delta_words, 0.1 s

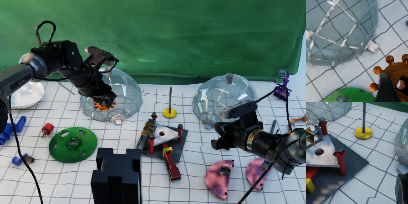R 175 619 634, -43 43 79, 88 0 48, 0. L -132 578 702, 29 87 39, 80 -1 -60, 30. Camera 718, 0 64 77, 100 0 0

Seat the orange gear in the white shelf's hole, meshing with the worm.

R right 0 L right 63 up 12 near 47 tipaway 1 cw 10 close 10
